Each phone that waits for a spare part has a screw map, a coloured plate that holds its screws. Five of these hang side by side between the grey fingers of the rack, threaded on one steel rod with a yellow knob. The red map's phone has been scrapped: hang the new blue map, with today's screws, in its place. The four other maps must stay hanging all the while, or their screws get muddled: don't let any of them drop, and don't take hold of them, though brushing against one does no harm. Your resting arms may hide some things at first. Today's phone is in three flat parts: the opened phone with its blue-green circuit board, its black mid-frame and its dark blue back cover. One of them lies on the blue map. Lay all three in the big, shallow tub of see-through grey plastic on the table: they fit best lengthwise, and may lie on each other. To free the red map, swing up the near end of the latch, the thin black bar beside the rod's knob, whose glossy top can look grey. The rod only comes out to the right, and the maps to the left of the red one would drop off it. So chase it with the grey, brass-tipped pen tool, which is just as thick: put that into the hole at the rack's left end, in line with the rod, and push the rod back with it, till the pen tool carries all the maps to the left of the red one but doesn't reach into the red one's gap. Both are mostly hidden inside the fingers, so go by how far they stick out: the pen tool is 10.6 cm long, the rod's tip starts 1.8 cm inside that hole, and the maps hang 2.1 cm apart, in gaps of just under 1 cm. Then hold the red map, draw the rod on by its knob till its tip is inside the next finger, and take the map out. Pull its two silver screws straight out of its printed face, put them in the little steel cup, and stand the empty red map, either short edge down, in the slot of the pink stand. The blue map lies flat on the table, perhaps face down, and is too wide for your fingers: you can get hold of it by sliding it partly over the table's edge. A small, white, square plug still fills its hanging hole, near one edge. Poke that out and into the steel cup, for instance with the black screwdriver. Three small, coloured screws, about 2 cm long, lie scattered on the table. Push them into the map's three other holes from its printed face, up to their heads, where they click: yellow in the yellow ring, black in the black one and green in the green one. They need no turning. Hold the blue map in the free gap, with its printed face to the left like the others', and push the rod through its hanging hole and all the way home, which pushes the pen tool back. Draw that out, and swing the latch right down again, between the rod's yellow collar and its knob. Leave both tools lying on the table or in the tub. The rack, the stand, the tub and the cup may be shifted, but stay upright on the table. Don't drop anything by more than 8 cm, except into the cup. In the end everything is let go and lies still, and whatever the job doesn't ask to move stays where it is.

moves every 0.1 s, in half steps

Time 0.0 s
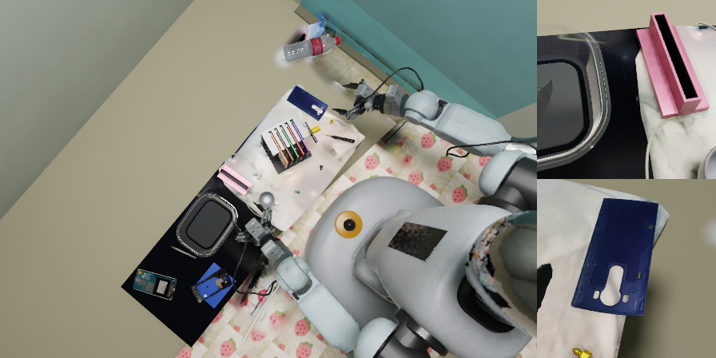C584 R559795355425558532542506590092e687727284 L476792259450561561577499564092e577742142

L477506481498496498500
L454514462496492494500
L439516453496490494500e457500486
L441514455496490494500e451498481
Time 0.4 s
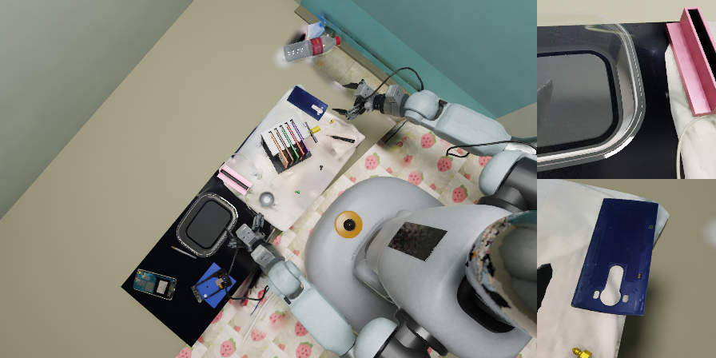C584 R559795355425558532542506590092e687727284 L468795252449564558573497568092e573743141

L441516453494490494500
L441514455496490494500
L441516453496490494500
L441516453494490494500e453496487
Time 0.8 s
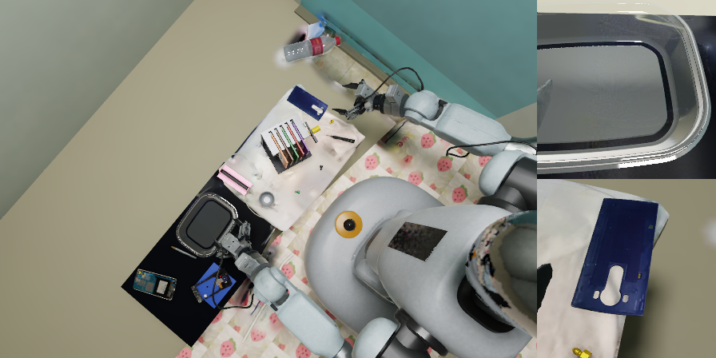C584 R559795355425558532542506590092e687727284 L457798243448568552568496573092e566743140

L441516455494490494500e447494483
L441516455494490494500
L441518453496490492500
L439514453496490494500e449490487
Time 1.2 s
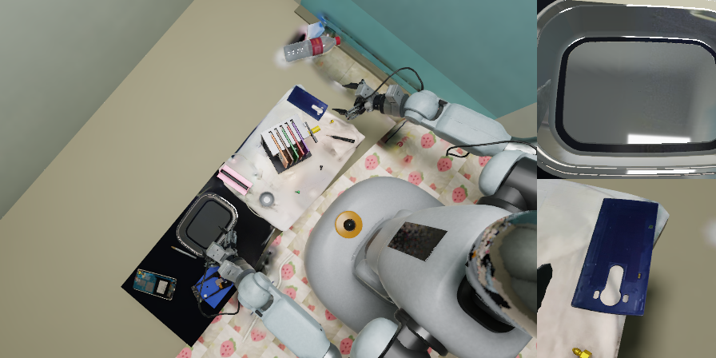C584 R559795355425558532542506590092e686728284 L445801234449573546563495578092e557743139

R490510501498502496500 L441516453496490494500e443486481
R482520503498504494500 L443518453494490494500
R474522503496506494500 L445518453494490494500
R476526501496506492500 L439514453496488494500e445484487
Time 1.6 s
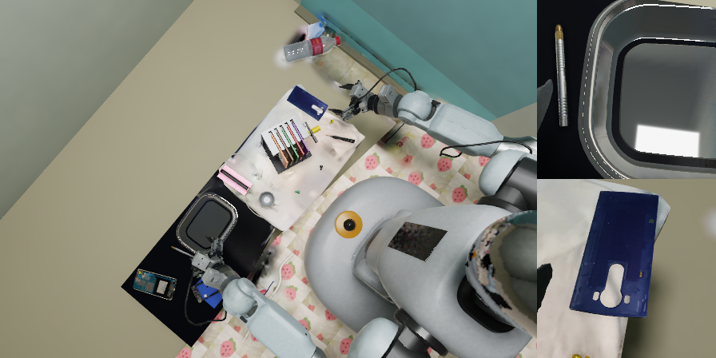C584 R556798356428562533546506589092e683731285 L434805225449576540557495582092e548741137

R474524501496506492500 L439516453496488492500e437476481
R476524501496506492500 L441516453494490494500
R476524503496506492500e475514525 L445520455494492494500
R476526503496506492500e476510529 L443520453496490492500e446478493
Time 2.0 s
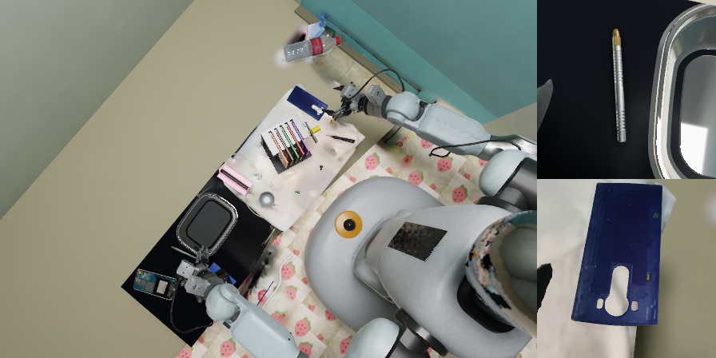C584 R551803356434567534550506586092e677735288 L423808216450580534550495586092e538738136

R476526503498504492500 L441516451496490492500e439472489
R476526501496504492500 L441516449494490494500
R476526501496506492500 L445520453494490494500
R476524503496506494500e471512526 L447518455496490492500e446474501
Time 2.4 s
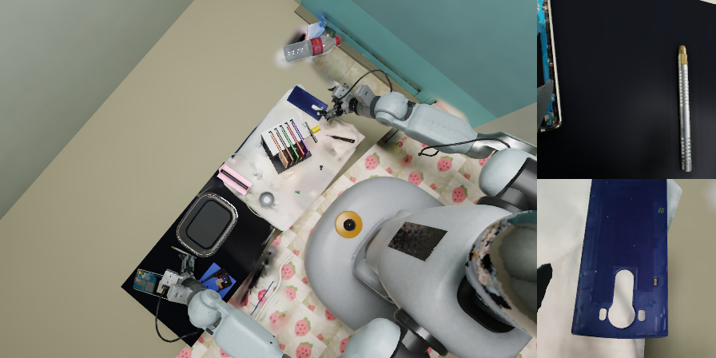C584 R546808357438571535554506584092e671739291 L411811207452583528544495590092e528734136

R478524501496504494500e476504531 L445518453496490492500e438466497
R482526503498502492500 L439516447494490494500
R482526501498504494500 L445520453494490494500
R486524501 L445518453494490492500
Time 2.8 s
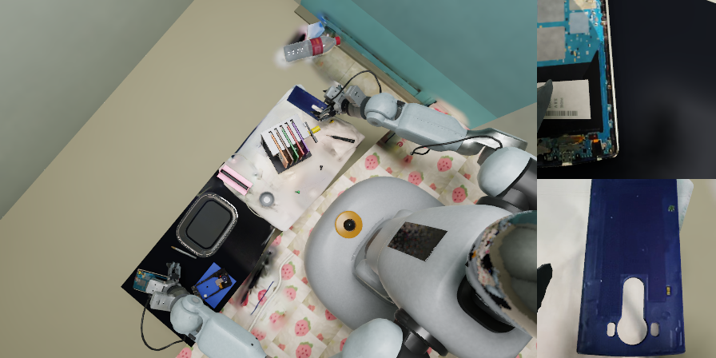C584 R542812357442574535556505583092e666741295 L400815198454586522538497593092e517730137

R492522500498502496500e494492530 L450516457496490492500e445468511
R496520502e500486538 L456512460496490494500e450466507
R498514504 L466512464496494496500
R500512498 L479508479
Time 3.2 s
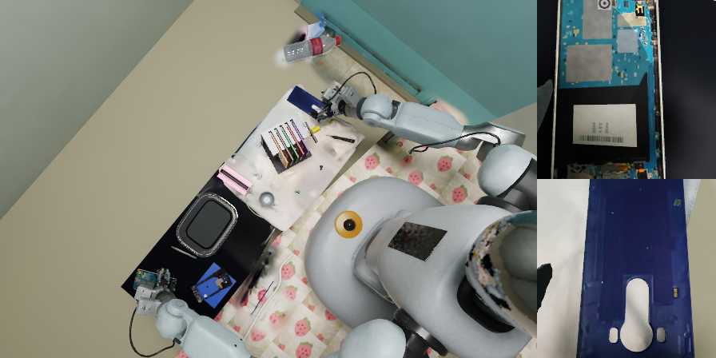C584 R541815357443575535557505582092e665739299 L392817191457588518533497594092e509725140

R500512500 L485514485498496500500
R496510502500502498500e500488528 L490518493e478482503
R496512500e500484534 L494520496e474476501
R498508502 L491514486
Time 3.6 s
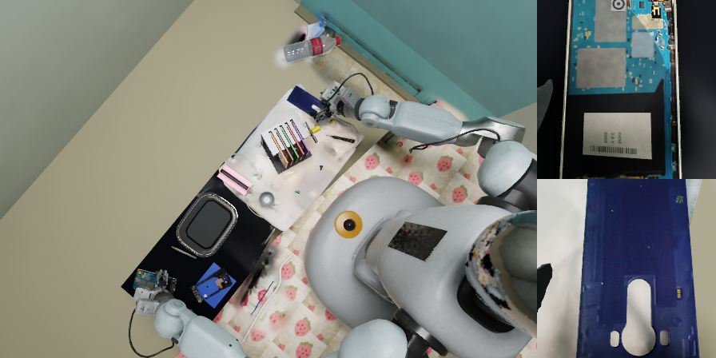C584 R541817358444575535558505582092e664738303 L391820190456588517532498595092e505722140

R500510500 L493514490498498498500
R500510500 L494514494
R498508500e497488526 L494514498e482486507
R498508498e498484530 L496514498e480482501
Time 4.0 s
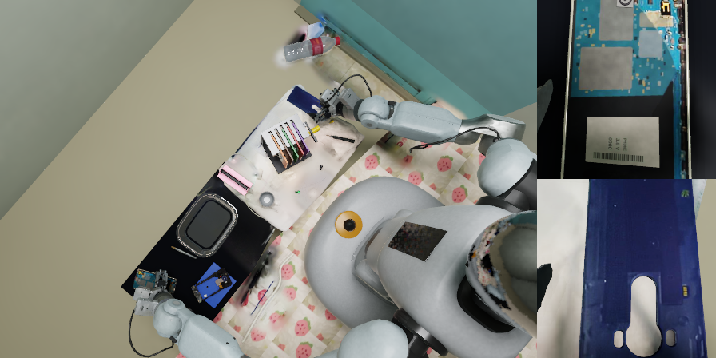C584 R540818357444575535558505582092e664737305 L390823189457589516531498595092e503721142

R500506504 L496506492
R500504500
hold
L498498500
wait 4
R500506502 L498504500
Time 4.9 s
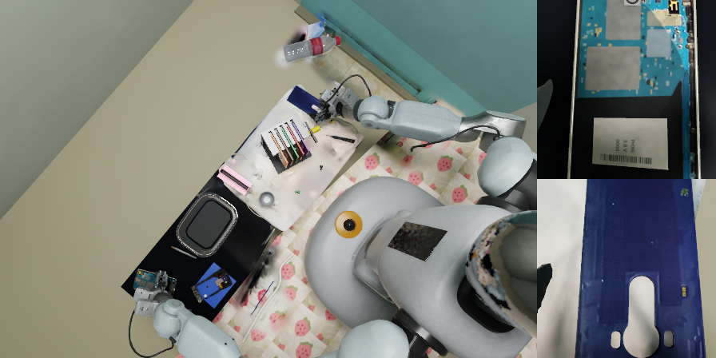C584 R540819358444575535558505582092e664736307 L389824188457589516531498595092e502720142

R500512502 L498510500
R500516500 L498516498
R498516498e493494518 L500518500
R498516498e493490522 L500516500e486490507
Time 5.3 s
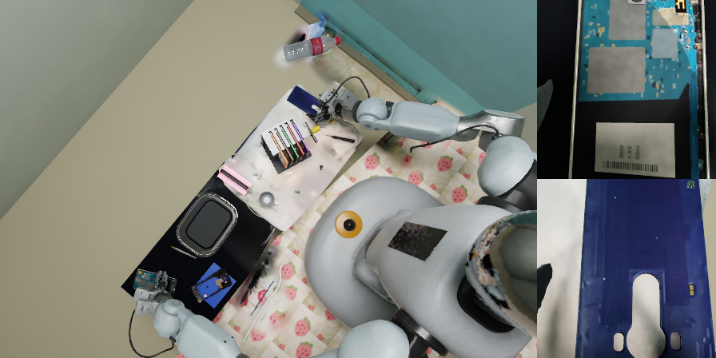C584 R540822357444575535558505582092e663736308 L389826188457589516531498595092e501721143

R502516504 L500516500e486488505
R502518502 L500516494
R500514500 L500514494
R498508498 L502508500
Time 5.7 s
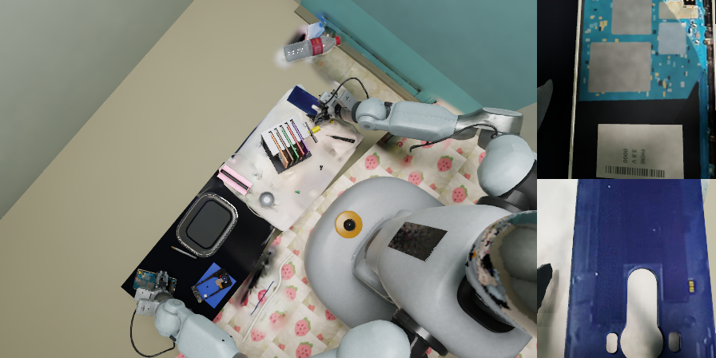C584 R540824358445576535558504582092e663735309 L388828187457589516531498595092e500719144

R498506500e497492516 L502504502
R500504500e497490520
R502504502 Le490488499
R500506500 Le488484499
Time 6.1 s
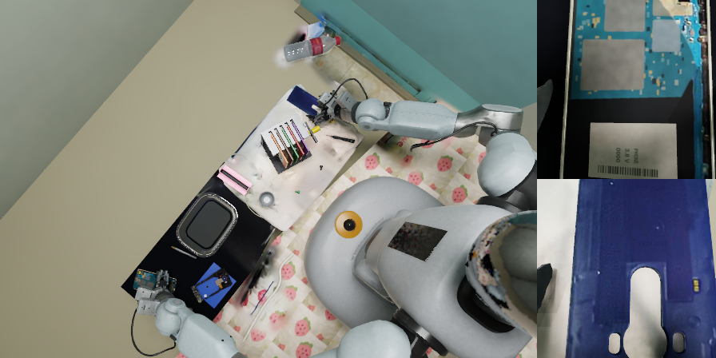C584 R540825358444575535558505582092e662734311 L389829188457589516531498595092e499719144

R500506502
R500506500
R500506498
R502508498e497494514
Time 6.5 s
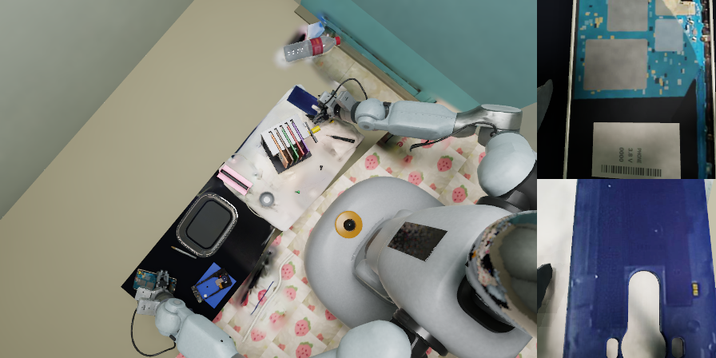C584 R539825358444575535558505582092e662734312 L389829188457589516531498595092e498718144

R502508498e497492516
R500500500500500500500
hold
hold
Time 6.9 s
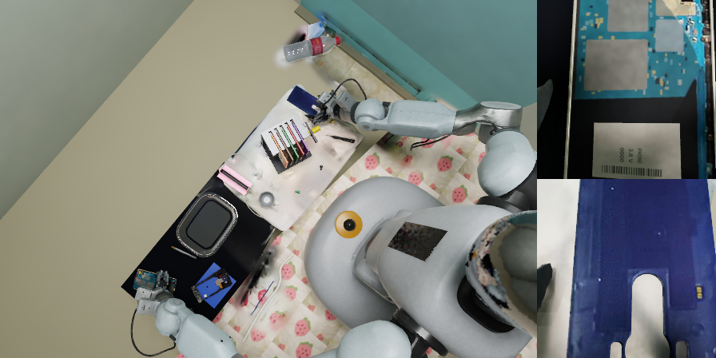C584 R539826358444575535558505581092e662733313 L389829188457589516531498595092e498718144

hold
R500496500500500500460 L500500500500500500460
R500492500500500500460 L500500500500500500460
R500496496500498500460 L500500500500500500460
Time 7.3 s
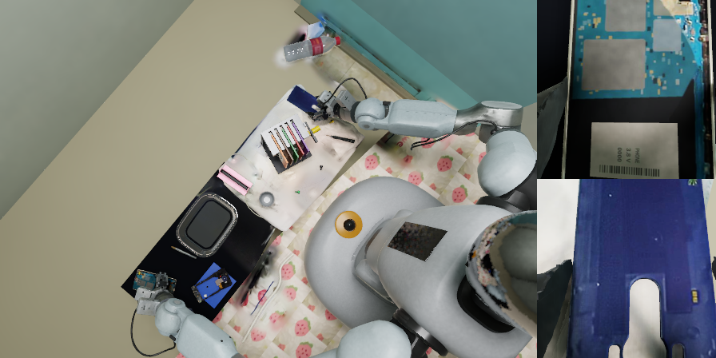C584 R539824358444575536558505581074e662733313 L389829188457589516531498595077e498718144

R502502494500498498460 L500500500500500500460
R502502496500500500460 L500500500500500500460
R500502496498500500460 L500500500500500500460
hold
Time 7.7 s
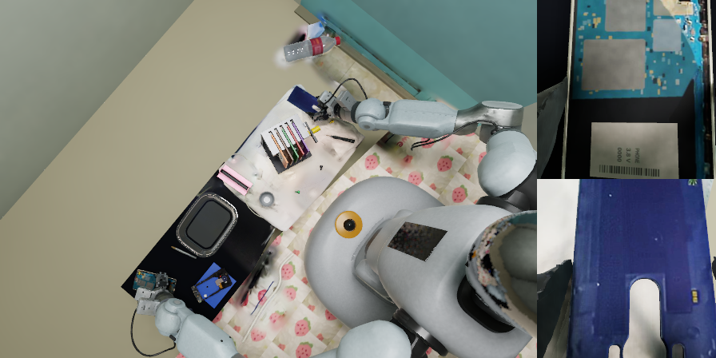C584 R539824358444575535558505581074e662733313 L389829188457589516531498595077e498717143

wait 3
L500482500
L500464500
L513454517502514500490
L530454536502528498490
